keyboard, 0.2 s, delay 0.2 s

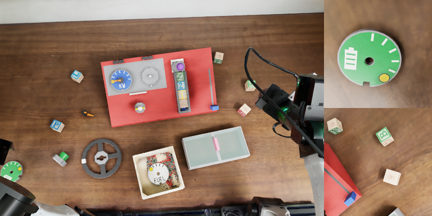R 310 664 269, 5 80 60, 84 30 -46, 88. L -473 823 127, 1 100 -1, 25 1 97, 96. Camera 895, 1 93 36, 100 -1 0

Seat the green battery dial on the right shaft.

-
